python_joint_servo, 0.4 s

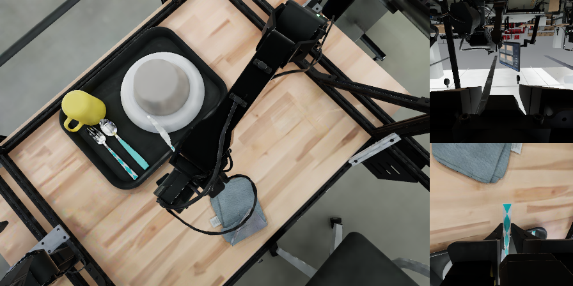R joints 10 133 114 -60 5 -77, -68 36 92, 5 23 -97, 5 97 23, 12. L joints -2 22 45 -25 -3 2, -2 247 387, 0 -100 -1, 100 0 3, 50. Camera -116 -11 701, 10 -7 -99, -68 -73 -1
right.servo_j([0.180, 2.315, 1.995, -1.047, 0.082, -1.353])
right.gripper.move(0.012)
left.servo_j([-0.044, 0.377, 0.780, -0.437, -0.047, 0.032])
left.gripper.move(0.050)

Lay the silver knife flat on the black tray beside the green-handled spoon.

right.servo_j([-0.010, 2.446, 2.117, -0.982, 0.107, -1.607])
right.gripper.move(0.000)
